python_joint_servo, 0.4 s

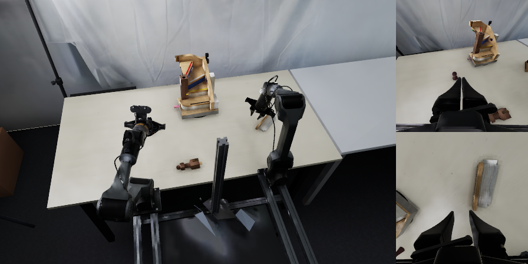R joints -7 102 -58 11 45 30, 335 -309 87, 18 9 -98, -68 -71 -19, 32. L joints -16 42 -34 1 30 -2, 243 227 262, 82 -22 -53, -26 -96 -1, 0. Camera -560 166 1146, 62 -12 -78, -18 -98 0
right.servo_j([-0.118, 1.773, -1.018, 0.195, 0.791, 0.523])
right.gripper.move(0.032)
left.servo_j([-0.286, 0.730, -0.597, 0.022, 0.518, -0.039])
left.gripper.move(0.000)

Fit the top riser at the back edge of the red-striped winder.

right.servo_j([-0.188, 1.799, -1.041, 0.156, 0.882, 0.574])
